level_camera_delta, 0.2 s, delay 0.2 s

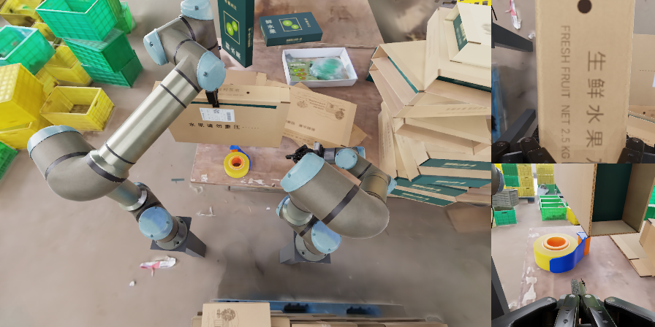R 216 926 527, -85 46 24, 26 -3 97, 1. L -102 611 602, 7 100 0, 8 0 100, 73. Camera 1363, 0 88 47, 100 0 0

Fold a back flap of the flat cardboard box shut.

R500502500500500500499 L498500499500514500461
